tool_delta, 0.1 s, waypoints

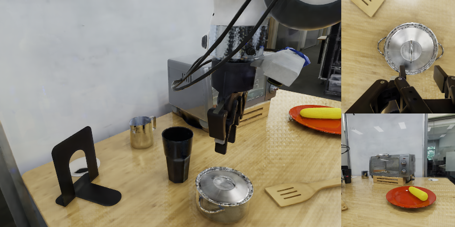R 104 235 381, 0 100 0, -55 0 -83, 45. Camera 396, -1 41 91, 100 2 0

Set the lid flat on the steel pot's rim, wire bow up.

R501498500499500500501
